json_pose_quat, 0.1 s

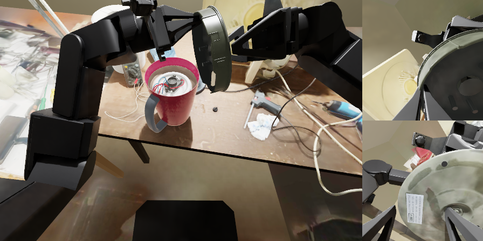R 462 -54 359, -34 94 -5, 72 23 -65, 68. L 545 -4 365, 23 -96 13, -78 -27 -57, 3. Base. Camera 217 24 534, 51 0 -86, 0 -100 0
{"right": {"position": [0.462, -0.054, 0.359], "rotation": [0.667, -0.596, -0.412, -0.173], "gripper": 0.068}, "left": {"position": [0.545, -0.004, 0.365], "rotation": [0.269, 0.370, -0.543, 0.704], "gripper": 0.003}, "base": [0.000, 0.000, 0.000]}

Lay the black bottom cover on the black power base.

{"right": {"gripper": 0.027}, "left": {"position": [0.542, -0.004, 0.366], "rotation": [0.269, 0.367, -0.543, 0.706], "gripper": 0.000}}
